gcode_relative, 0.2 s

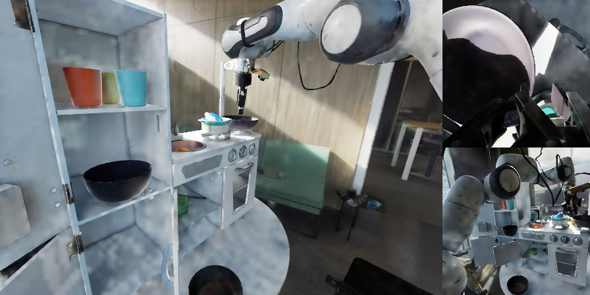R 729 -242 572, 14 -16 -98, -69 70 -22, 32. Camera 131 413 643, 71 -65 -27, -67 -75 4

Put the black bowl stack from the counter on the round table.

G91 G1 X1.9 Y-2.4 Z-12.3
